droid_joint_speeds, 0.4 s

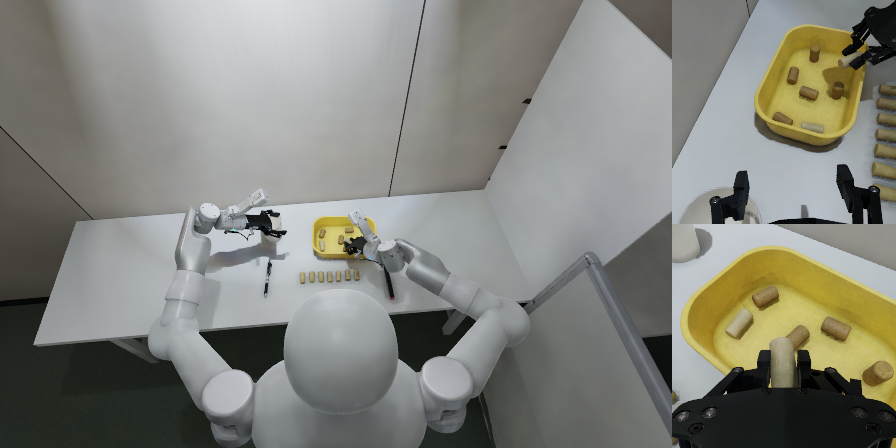R joints 66 45 -77 -99 89 37 -23, 552 -75 102, 61 42 -67, 56 -83 -1, 19. L joints -67 40 52 -58 -29 23 -71, 593 169 187, 27 -77 -58, -95 -33 0, 71. Camera -112 7 1248, 55 -3 -84, -6 -100 -1

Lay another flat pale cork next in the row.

[-0.40, 0.08, 0.15, -0.65, 0.54, -0.56, -1.50, 1.00, 0.00, 0.00, 0.00, 0.00, 0.00, 0.00, 0.00, 0.00]
